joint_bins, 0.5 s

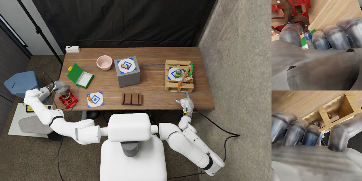R joints -114 -48 11 -119 10 -7 -42, 387 -424 90, 72 44 -53, -45 88 12, 95, tips -57 -118 216, -67 -232 217, -19 -163 137, 1 -167 131, 22 -172 125. L joints 23 60 9 -33 85 -72 16, 490 555 95, 2 0 -100, 97 -24 2, 9, tips -37 151 211, -39 184 214, -11 152 136, 10 155 132, 31 158 127. Camera -188 -30 1350, 46 -1 -89, -4 -100 -1

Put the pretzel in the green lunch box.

128 128 128 128 128 128 128 255 128 128 128 128 128 128 128 128 128 128 128 128 128 128 128 197 96 64 30 50 207 19 0 128 128 128 128 128 128 128 128 128 128 128 128 128 128 128
